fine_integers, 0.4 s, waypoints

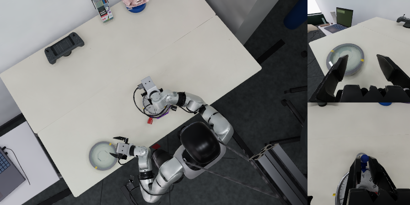R 387 4 128, 71 -6 -71, -7 -100 2, 16. L 239 304 81, 69 62 -38, 68 -73 5, 68. Camera 76 163 1440, 17 -10 -98, -56 -83 -1
38686,377,12787,28589,-879,11851,1575,23905,30378,8050,-21569,-8930,-14800,6830

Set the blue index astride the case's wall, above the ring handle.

38561,370,11205,28632,-892,11818,76,22936,32775,6481,-20643,-11031,-13099,6889
